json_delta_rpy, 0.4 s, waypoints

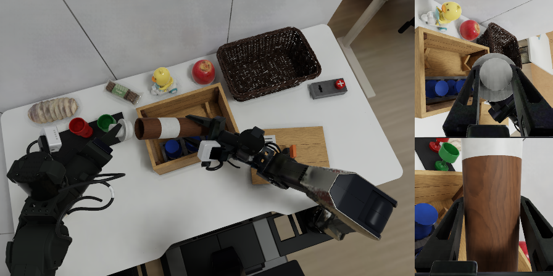R 352 -12 195, 68 72 -13, 63 -49 61, 50. L 359 141 302, 68 -62 -39, -8 -59 80, 27. Camera 132 9 855, 26 -9 -96, -31 -95 0

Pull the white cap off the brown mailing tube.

{"right": {"position": {"x": 6.0, "y": -20.2, "z": -0.7}, "rotation": {"roll": -2.0, "pitch": -1.0, "yaw": -1.1}, "grip": 0.08}, "left": {"position": {"x": 4.2, "y": 1.7, "z": -10.8}, "rotation": {"roll": 3.0, "pitch": -1.3, "yaw": -0.9}, "grip": 0.00}}
